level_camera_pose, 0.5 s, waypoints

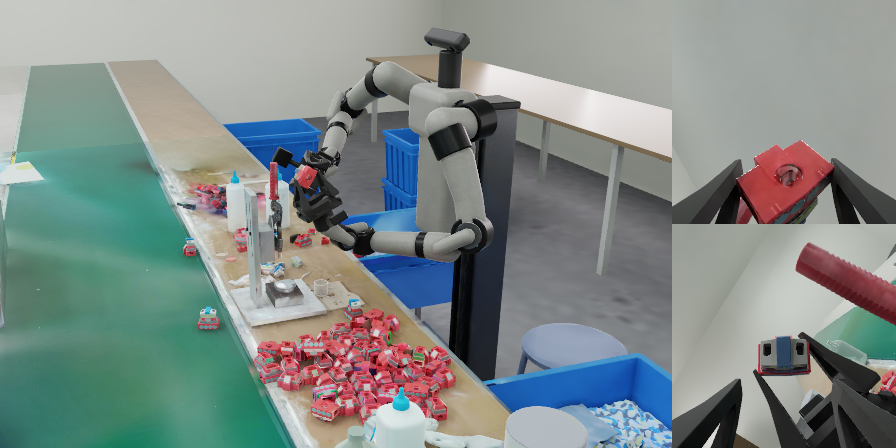R -77 509 1757, -15 -27 -95, -47 87 -17, 55. L -68 498 1681, -34 -93 -12, 82 -35 45, 55. Camera 853, 0 34 94, 100 0 0
R481627689485473405453587483055 L483624670466407488582465545055

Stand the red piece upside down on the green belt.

R479625683485473405451585483055 L483625670466407488582464545013
